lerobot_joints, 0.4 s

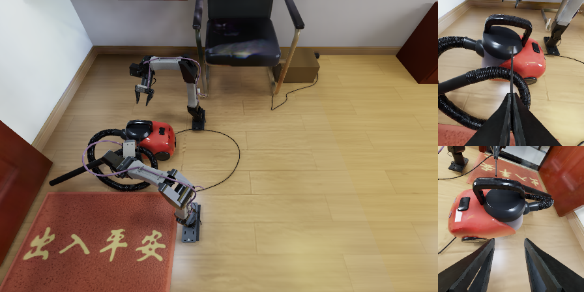R joints -10 88 81 -76 -55 -102, 300 -263 264, 22 79 -57, 95 -5 29, 46. L joints -28 84 70 -39 44 42, 265 81 242, 6 -81 -58, -100 -9 2, 4. Camera -146 661 1146, 0 -57 -82, -100 0 0
{"right_j1.pos": -10.1, "right_j2.pos": 87.7, "right_j3.pos": 81.2, "right_j4.pos": -76.4, "right_j5.pos": -55.2, "right_j6.pos": -101.9, "right_grip.pos": 51, "left_j1.pos": -27.7, "left_j2.pos": 83.6, "left_j3.pos": 69.5, "left_j4.pos": -39.3, "left_j5.pos": 43.8, "left_j6.pos": 41.7, "left_grip.pos": 4}

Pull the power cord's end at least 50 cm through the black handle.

{"right_j1.pos": -2.9, "right_j2.pos": 85.0, "right_j3.pos": 77.5, "right_j4.pos": -68.7, "right_j5.pos": -50.9, "right_j6.pos": -94.1, "right_grip.pos": 51, "left_j1.pos": -35.9, "left_j2.pos": 90.8, "left_j3.pos": 75.9, "left_j4.pos": -34.2, "left_j5.pos": 37.6, "left_j6.pos": 34.3, "left_grip.pos": 0}
